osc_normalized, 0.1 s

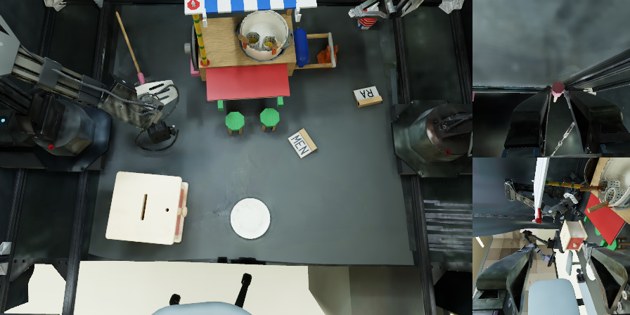R 184 -197 299, -18 98 -12, 18 -9 -98, 59. L 127 281 68, 64 28 -72, -40 92 0, 13. Camera -239 26 818, 22 1 -97, 2 -100 -1

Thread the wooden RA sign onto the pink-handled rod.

[-0.007, -0.015, -0.030, -0.039, -0.037, 0.045, -1.00, -0.017, -0.004, 0.092, 0.000, 0.000, 0.000, 0.89]
